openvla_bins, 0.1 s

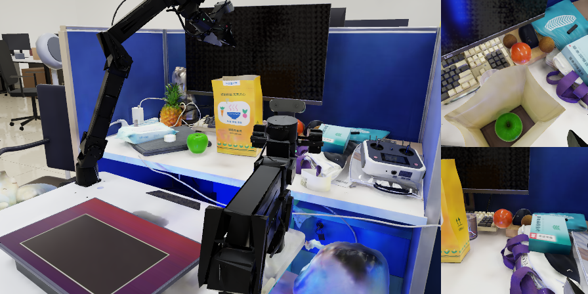R 176 -41 903, 29 -39 88, 96 10 -27, 88. L 18 -344 1182, 68 44 58, 53 25 -81, 86. Camera 412, 0 -96 -30

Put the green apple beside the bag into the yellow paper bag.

128 128 128 128 128 128 255 129 130 129 127 128 129 255
